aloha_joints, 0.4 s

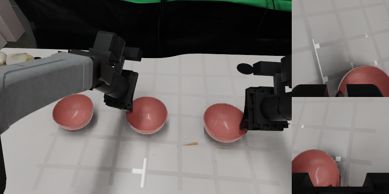R joints -2 92 55 -21 -10 1, 353 -235 52, 53 15 -84, 4 -99 -15, 30. L joints -18 114 83 -29 10 -1, 422 84 50, 42 -31 -85, -37 -91 15, 3. Camera 65 20 535, 64 2 -77, -1 -100 -4
[-0.314, 1.993, 1.456, -0.508, 0.170, -0.010, 0.04, -0.043, 1.608, 0.965, -0.372, -0.173, 0.013, 0.41]

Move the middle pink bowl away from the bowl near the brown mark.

[-0.314, 1.993, 1.456, -0.508, 0.170, -0.010, 0.34, -0.031, 1.651, 1.011, -0.333, -0.154, 0.024, 0.00]
